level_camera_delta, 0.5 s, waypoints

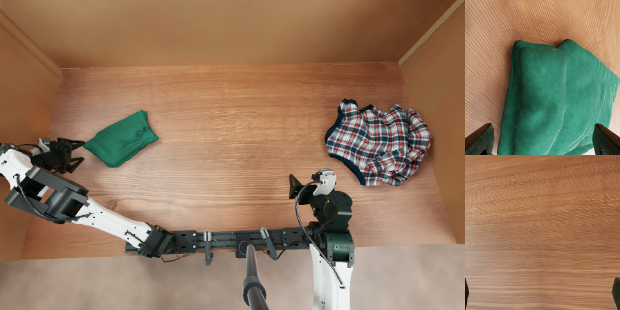R 239 771 181, -19 47 86, 97 22 10, 95. L -569 813 290, 33 76 56, 32 -65 69, 67. Camera 894, -1 95 32, 100 1 0

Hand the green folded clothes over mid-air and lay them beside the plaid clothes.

R500500500 L496522497500498498499
